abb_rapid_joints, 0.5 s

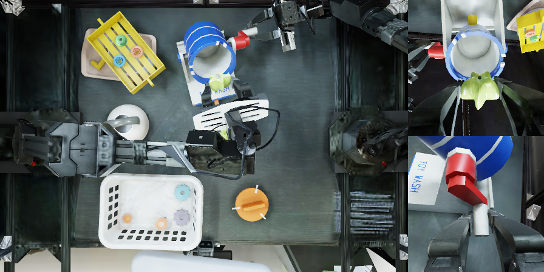R joints -64 15 25 77 57 -135, 296 -115 118, -13 85 -50, 95 26 20, 17. L joints -2 41 -52 46 109 87, 132 -27 250, 69 17 -71, -23 97 0, 41. Camera 8 16 870, 1 -1 -100, 0 -100 1
T_ROB_R: MoveAbsJ [-63.6,15.4,25.1,76.8,57.3,-134.7], vmax, fine, tool0;
T_ROB_R: g_MoveTo 16.7;
T_ROB_L: MoveAbsJ [-2.0,41.0,-52.4,45.6,109.5,86.7], vmax, fine, tool0;
T_ROB_L: g_MoveTo 41.1;

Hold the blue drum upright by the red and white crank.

T_ROB_R: MoveAbsJ [-64.0,14.8,26.1,77.7,56.5,-136.0], vmax, fine, tool0;
T_ROB_R: g_MoveTo 0.0;
T_ROB_L: g_MoveTo 0.0;
